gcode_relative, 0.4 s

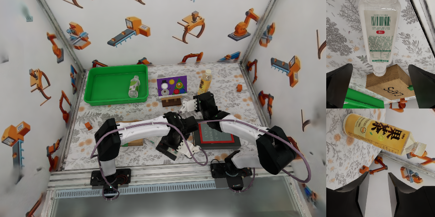R 360 -224 158, 90 -2 -44, 44 8 89, 31. L 128 10 101, -1 -2 -100, -81 58 0, 95. Camera -193 27 950, 52 -1 -85, -5 -100 -2

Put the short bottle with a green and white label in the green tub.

T1 G91 G1 X0.0 Y0.0 Z0.0 A0.0 B0.0 C0.0 S32.3
T2 G91 G1 X-1.2 Y-1.0 Z-2.7 A0.0 B0.1 C-0.2 S96.0
